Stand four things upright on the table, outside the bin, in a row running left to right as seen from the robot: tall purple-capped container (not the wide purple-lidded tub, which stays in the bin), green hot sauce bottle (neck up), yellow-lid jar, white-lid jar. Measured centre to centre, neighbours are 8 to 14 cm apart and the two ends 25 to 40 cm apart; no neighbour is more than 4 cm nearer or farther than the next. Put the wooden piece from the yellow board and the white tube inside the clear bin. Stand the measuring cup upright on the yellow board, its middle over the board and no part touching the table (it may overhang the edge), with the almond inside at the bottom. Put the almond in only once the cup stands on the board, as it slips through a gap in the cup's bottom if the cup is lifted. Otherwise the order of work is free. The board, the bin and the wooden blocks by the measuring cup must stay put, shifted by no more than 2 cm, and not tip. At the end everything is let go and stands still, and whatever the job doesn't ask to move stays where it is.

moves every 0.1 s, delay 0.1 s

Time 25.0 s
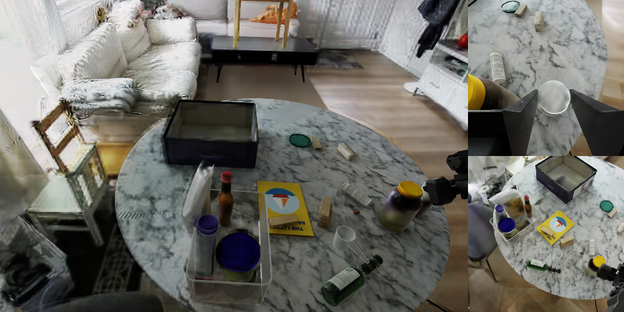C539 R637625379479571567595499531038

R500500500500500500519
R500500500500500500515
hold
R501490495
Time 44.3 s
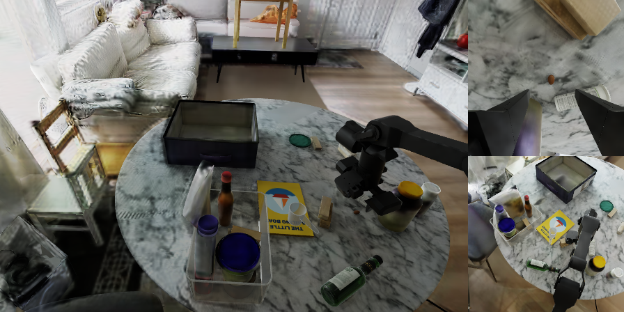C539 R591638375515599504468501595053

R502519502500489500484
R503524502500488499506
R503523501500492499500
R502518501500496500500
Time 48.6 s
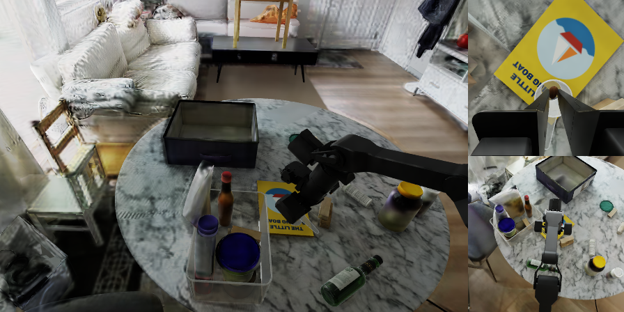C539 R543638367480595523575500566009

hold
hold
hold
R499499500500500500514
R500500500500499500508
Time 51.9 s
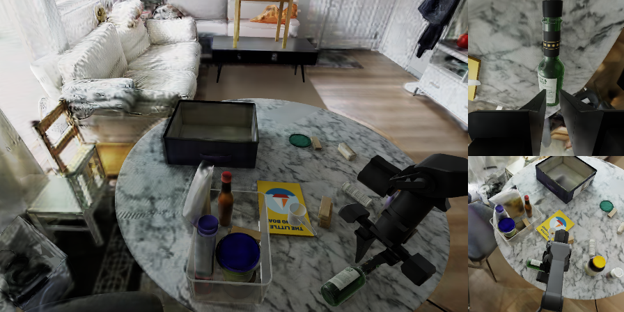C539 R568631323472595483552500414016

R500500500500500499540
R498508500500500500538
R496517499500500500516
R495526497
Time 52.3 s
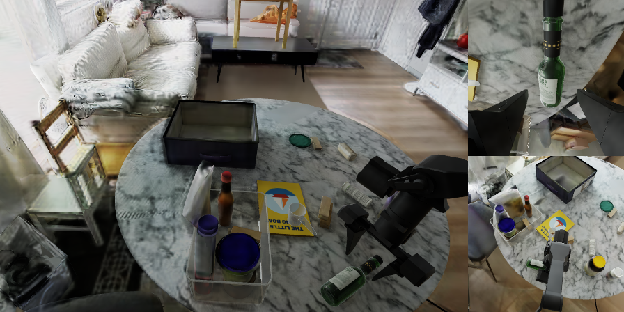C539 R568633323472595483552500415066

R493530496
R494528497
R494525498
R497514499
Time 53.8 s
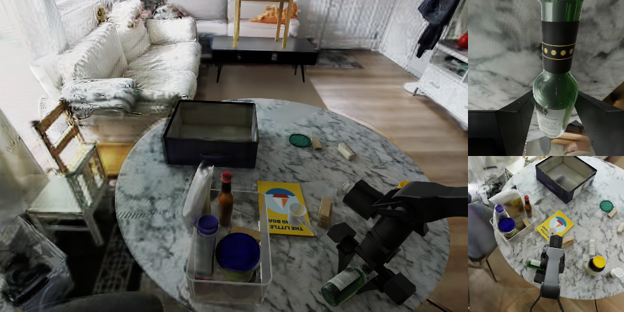C539 R565646321472595483552500415044

R500499500500500500488
R500499500500500500488
R500488500
R499478501
R499474502507493504490
R500477500513487507490
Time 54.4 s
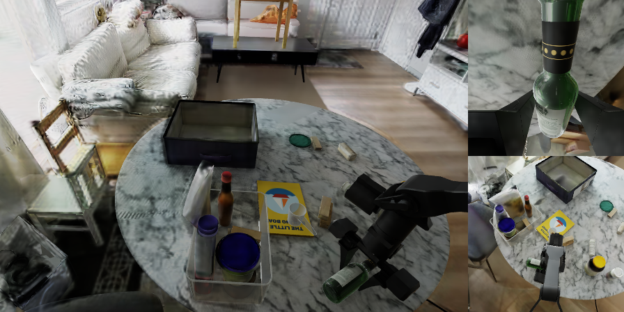C539 R565641321472595484553501415044

R499486500513487507490
R499495500509491504490
R500499500506494503490
R500499500506494502490
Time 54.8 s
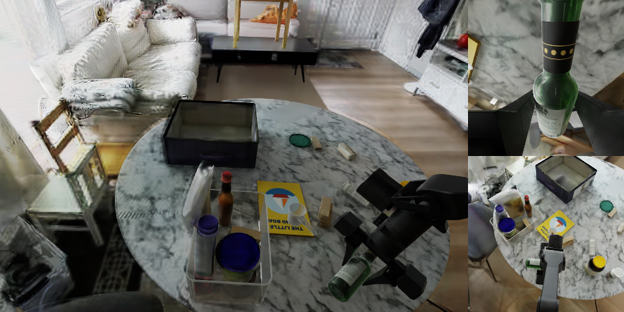C539 R565636321466594493564517425044

R501498502509492503490
R502499503512490504490
R510494514522486505490
R519490524530484506490
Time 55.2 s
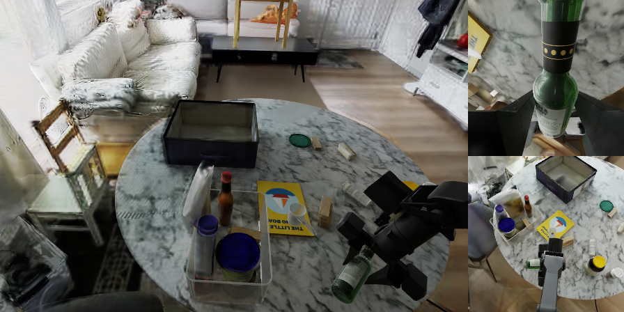C539 R566636322462592502571531437044

R525487532539482503490
R528488535545481499490
R528488534547482494490
R529488534548484490490
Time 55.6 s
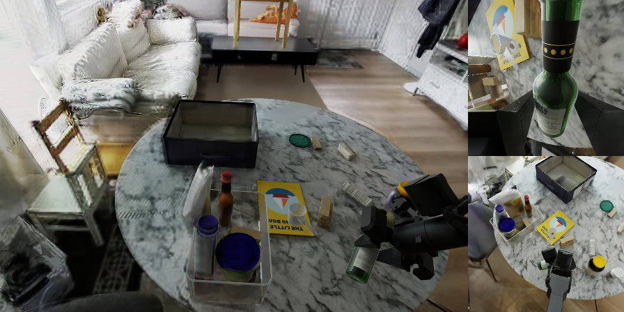C539 R576632335453580537581556482043

R527489532547487484490
R527490532547491480490
R525492529543494477490
R525495526539497476490
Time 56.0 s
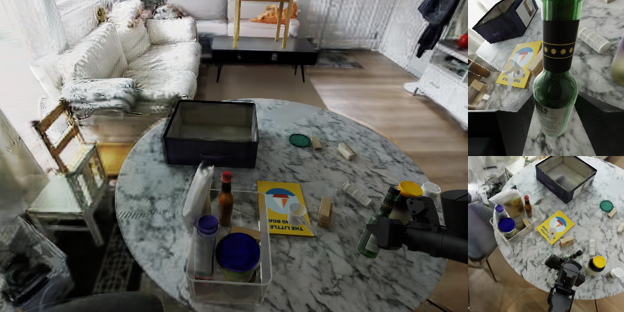C539 R586629349457554572590533530043

R517501519528500481490
R511505512518501487490
R505503506508501494490
R502501502503500498490
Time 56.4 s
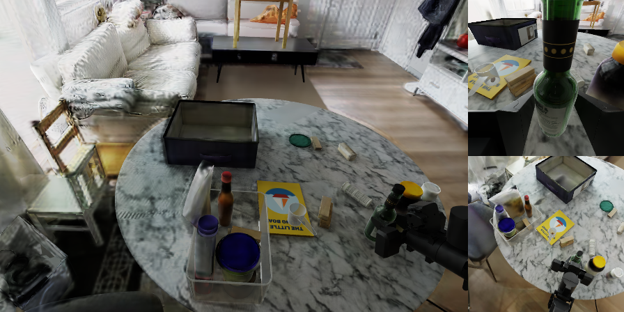C539 R593629356465534587593500538043

hold
hold
hold
hold
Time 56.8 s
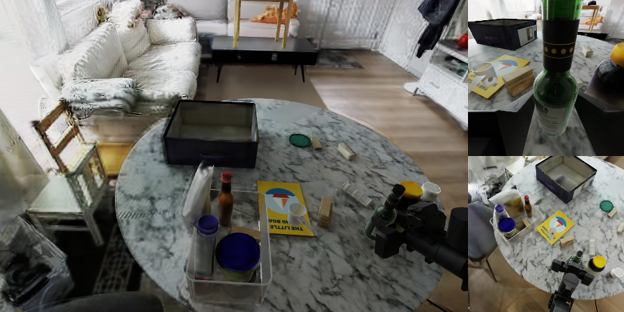C539 R593629357465533588593498538043

R500506500
R500512500
R500513499
R500512499
R500507500
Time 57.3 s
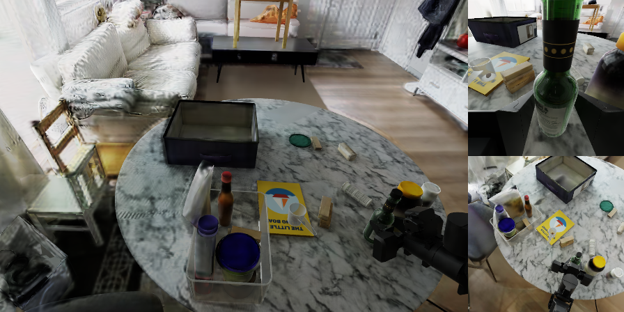C539 R593633357465533588593498538043

R500503499
R501503499
R501504499
R500504499
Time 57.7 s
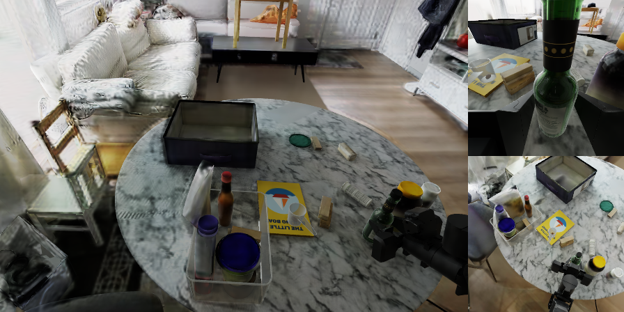C539 R593633357464531588592498538043

R500503498
R501502499
R501502499
R500502499
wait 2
R500501500499500499521
R500501500499500499521
R500501500499500500516
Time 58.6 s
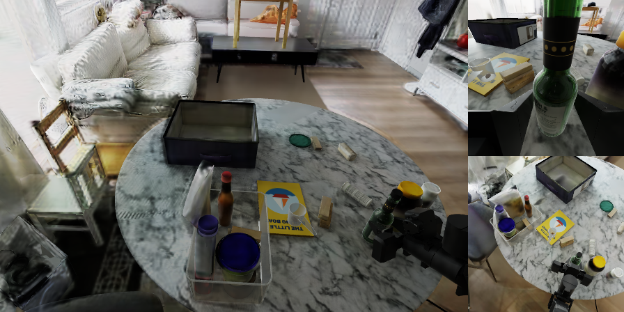C539 R593634356465534587593498538057

R499495502
R502487493
R506479484
R508466482496499496500
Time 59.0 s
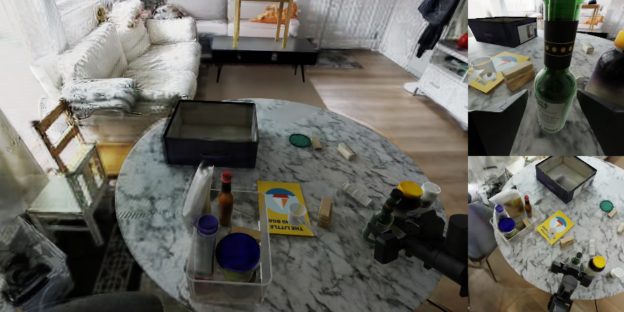C539 R594632355465533587592498538064

R508456484493499493500
R504447493486498487500
R500443503481496482500
R493451513480494481500
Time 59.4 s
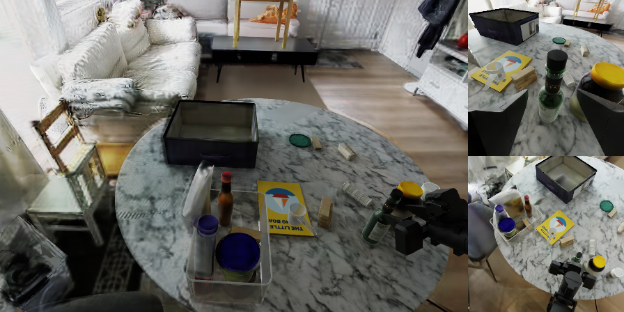C539 R595614351467550580591493541064

R489467519480493481500
R485487529481492482500
R483499536481491483500
R485516546481492484500
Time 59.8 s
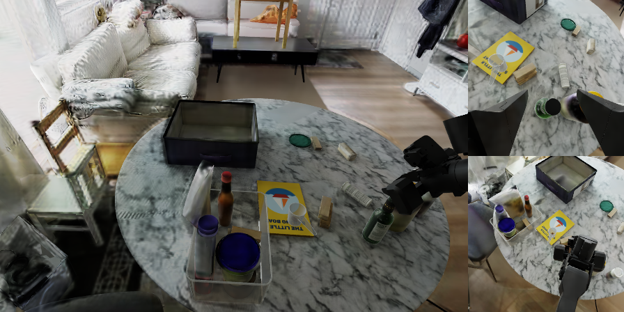C539 R590603360476577560582484555064

R488525552482493485500
R501533553485498489500
R512536552488502493500
R517541545492504496500
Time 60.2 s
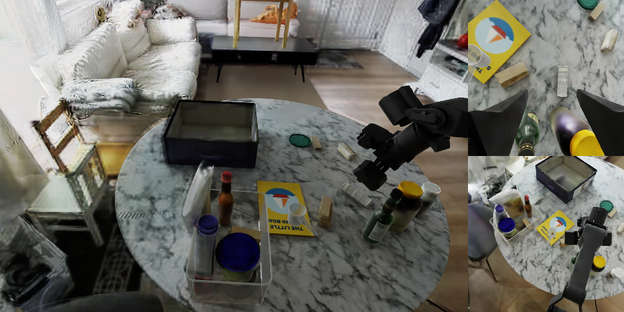C539 R588614380487592538575484564064

R516545538494504497500
R509541525497503498500
R505534516
R501517506
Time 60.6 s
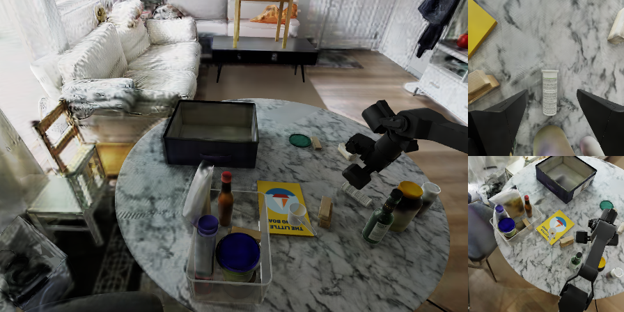C539 R593632393492595531578486561064

R501504502
hold
R500498500
hold
R501498500
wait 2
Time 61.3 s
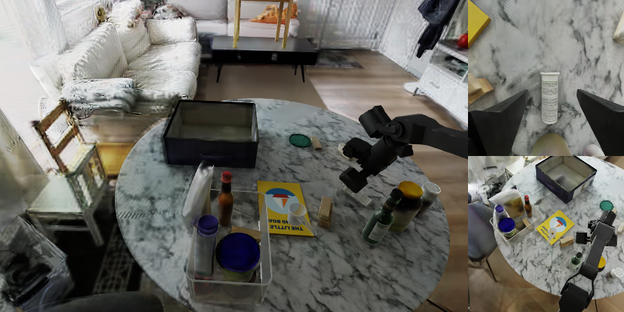C539 R593635394492595532578486561064

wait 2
R499507503500501500482
R499514506500501500482
R499522507500501500494
R498526507499501500507
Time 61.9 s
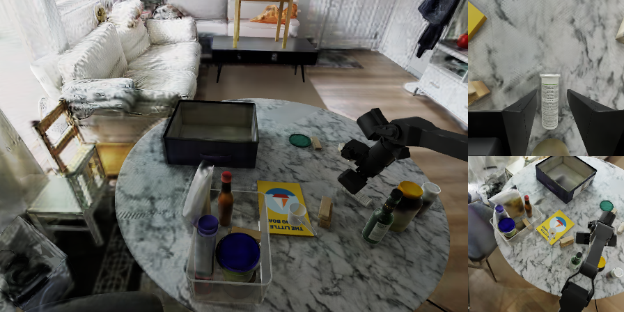C539 R593639395493595532578486561043

R498523506
R498520505
R499511502
R500505500
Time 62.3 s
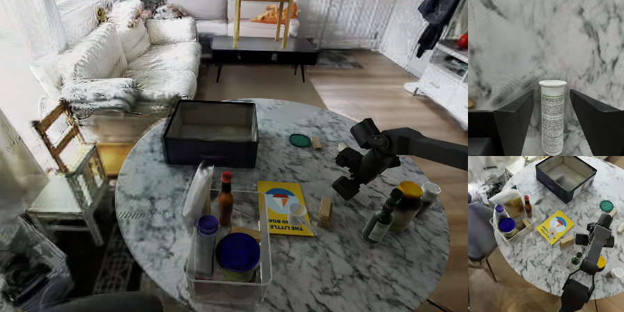C539 R592647397493595531578486561046

hold
hold
hold
hold
R500500500500500500467
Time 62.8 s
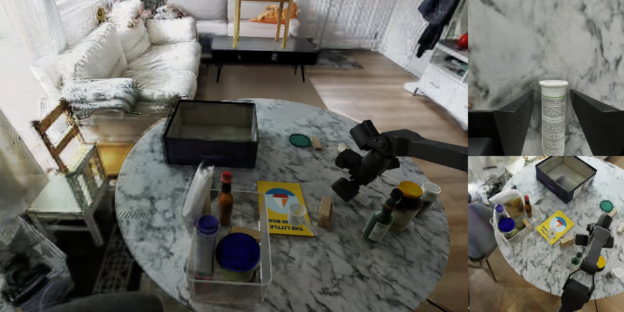C539 R592648397493595531578486561046

R500499501500500500467
R500499500500500500481
R500499501501500500488
R500491500500500500488
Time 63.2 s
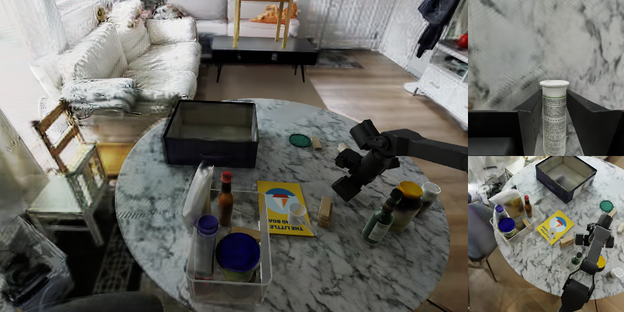C539 R592648397493595531578486561025

R500480500500500500488
R496477498
R492481496501500501490
R478481489502500503490
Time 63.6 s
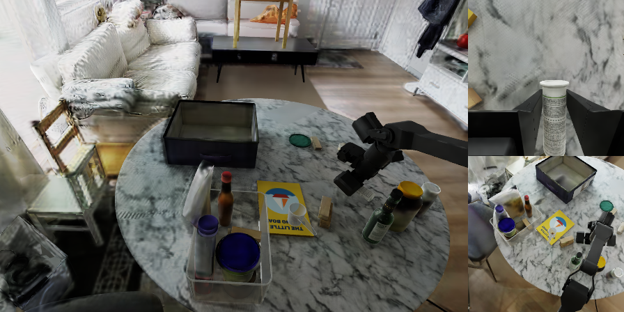C539 R592641396493595531578486561025

R466478482503500504490
R452476474503500506490
R445475472504501507490
R442475470504501508490
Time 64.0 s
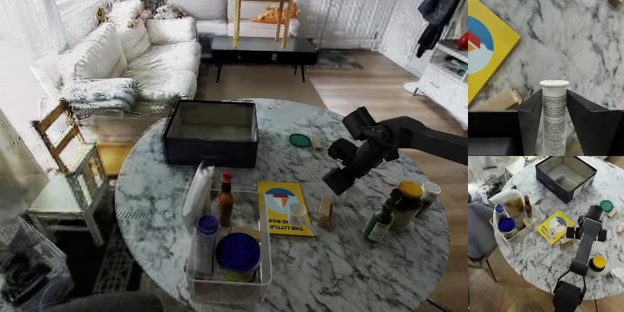C539 R577633389488593535579488560025

R441475470503501509490
R441475472503501510490
R442475473503502511490
R441472474503504513490
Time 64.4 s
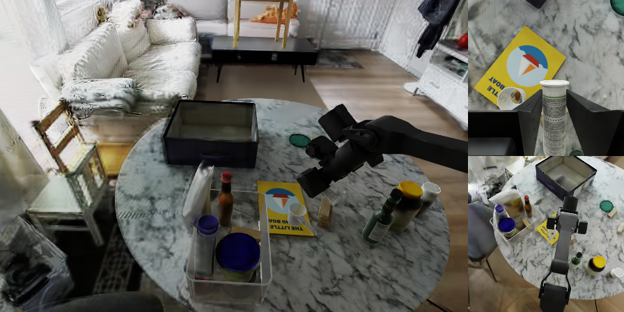C539 R553623378478589540581495558025

R441471475503505515490
R440472477502505517490
R439473478501506518490
R440487476500503514490
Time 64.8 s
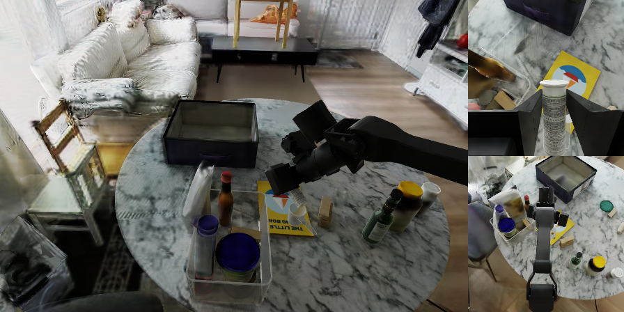C539 R529612368464581545585509552025

R441499473499500511490
R449514472498496506490
R457523474498495502490
R472526483499496501490
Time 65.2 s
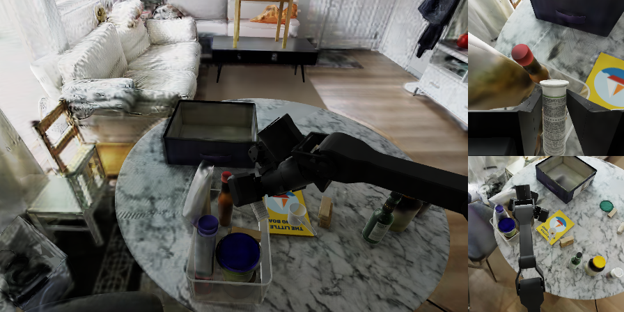C539 R507614357454577544583521552025

R484528490
R494517497
R498506500
hold
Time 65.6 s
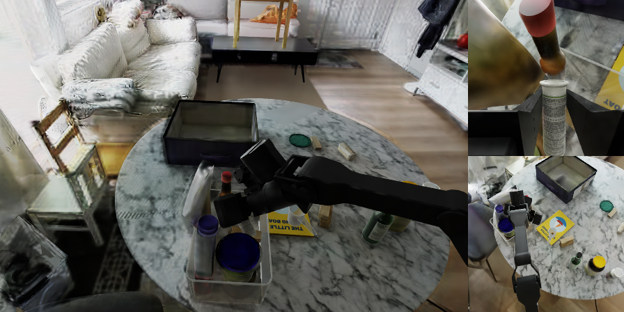C539 R502623354453577542582521554025

hold
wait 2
R499504500501499499490
R499510501
R500513502
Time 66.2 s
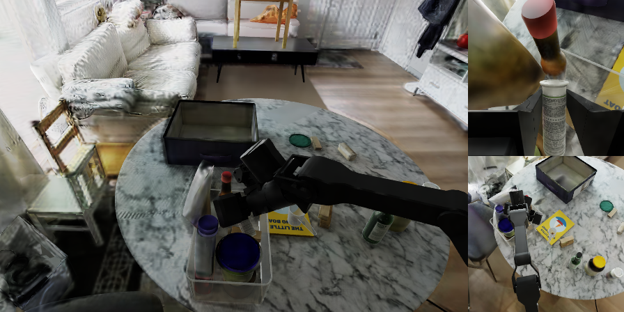C539 R502624354452577543582521554025

R501514502
R501508502
R500503500
hold
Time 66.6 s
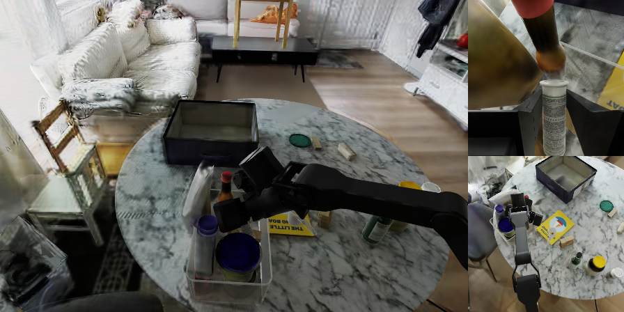C539 R502628354453577543582520554025

hold
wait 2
R500500500500500500518
R500499500500500500518
R500499500500500500514
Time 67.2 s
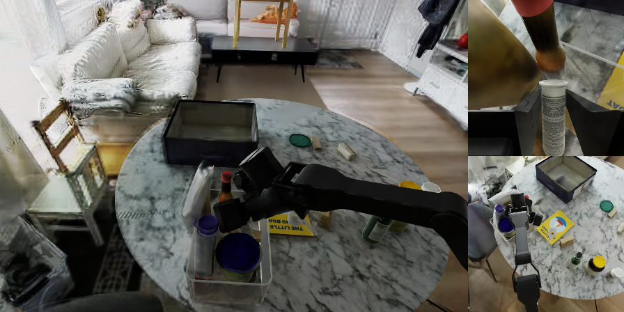C539 R502628354453577543582520554037

hold
R502490498
R504479496501500500500
R505470488509493504500
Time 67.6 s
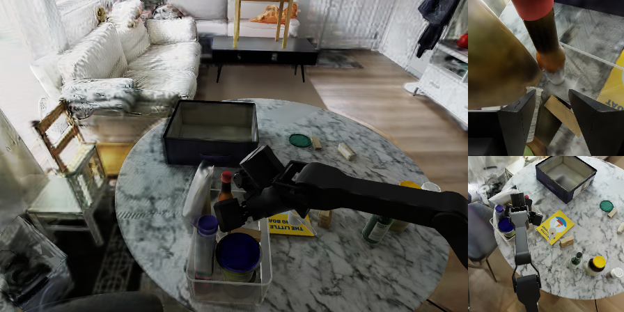C539 R502626354453577543582520554042

R505466480516486508500
R501463468519483510500
R496460460519482511500
R489462454520482512500
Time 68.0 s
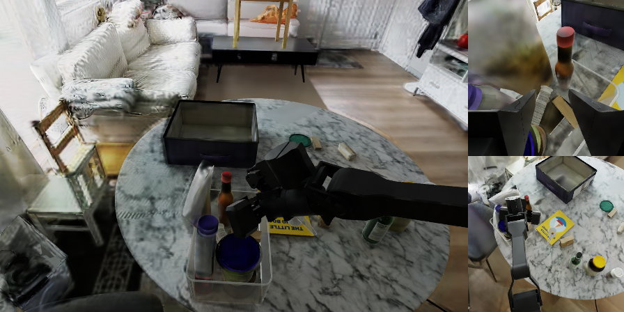C539 R503611345437562547568516572042

R486467454521482513500
R487477462519484510500
R487483469516487509500
R488493481511492506500
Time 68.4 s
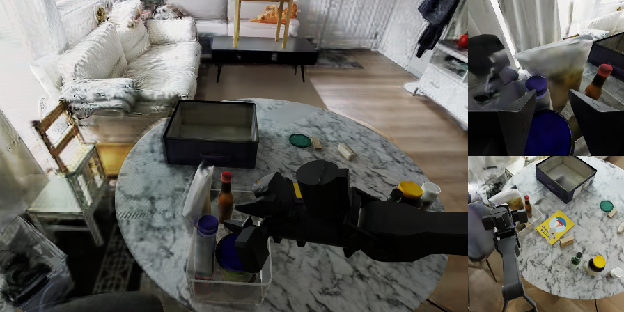C539 R497599329417537542546504589042

R489499489507495504500
R494502497503498502500
R498502499
hold
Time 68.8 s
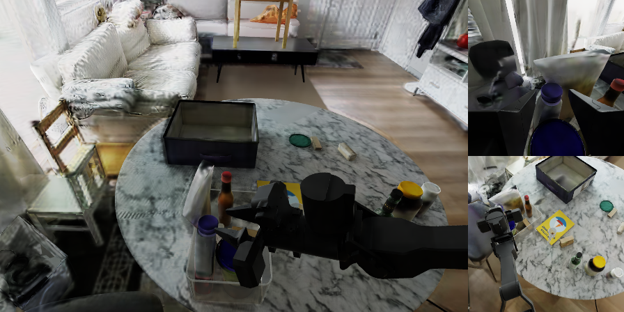C539 R493597325412529539540499592042

R500502500
hold
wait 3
R494505503500500499512
R489509506500500500512
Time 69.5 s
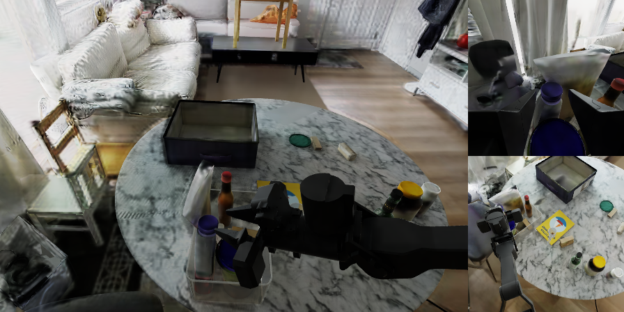C539 R493598326413529539540499592045

R484514508500500500507
R481515508
R483514507
R486511505
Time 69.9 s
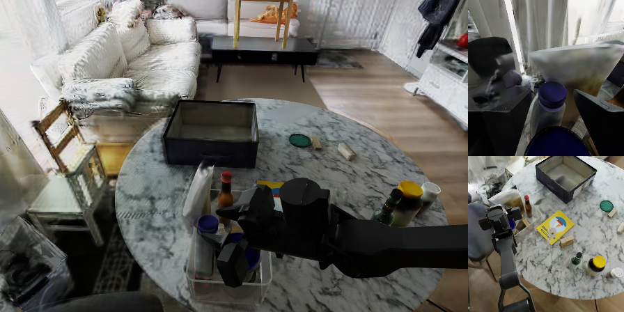C539 R487604328413530539540498592055

R492505503
R498501501
hold
hold
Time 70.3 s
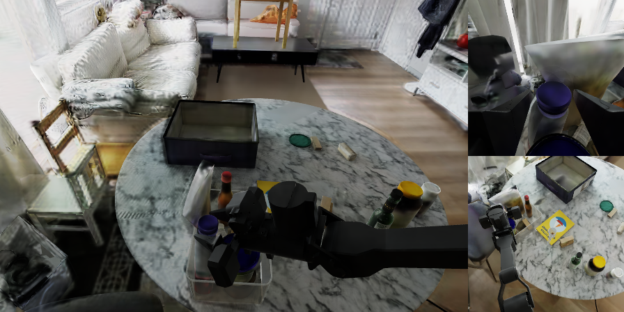C539 R484606330413530539540498592055

hold
hold
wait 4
R500500500500500500466
R500499500500500500466
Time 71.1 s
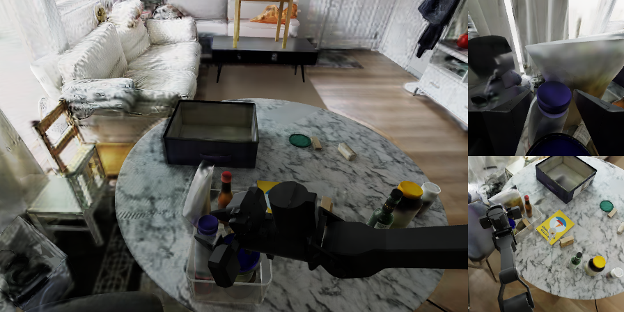C539 R484606330413530539540498592048

R500499500500500500480
R500499501500501500488
R498488500500500500488
R497477499500500501488
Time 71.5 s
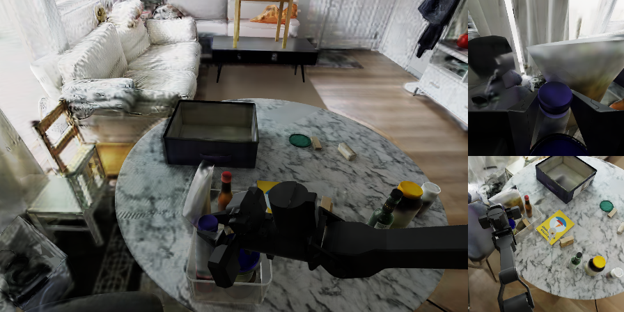C539 R484606329413530538540499592033

R498463498
R500457497
R502451497
R504449499501500502490
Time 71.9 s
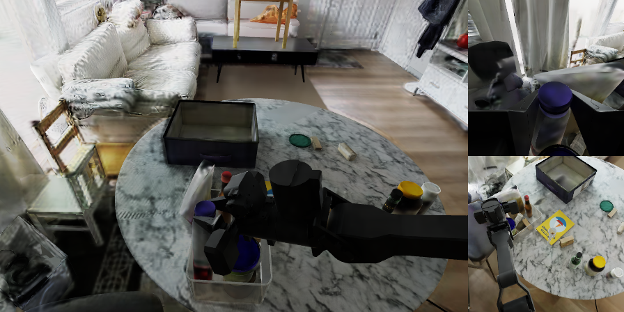C539 R483593329413530538540498592033

R506449500
R507449500
R509463500
R509476500501501501490
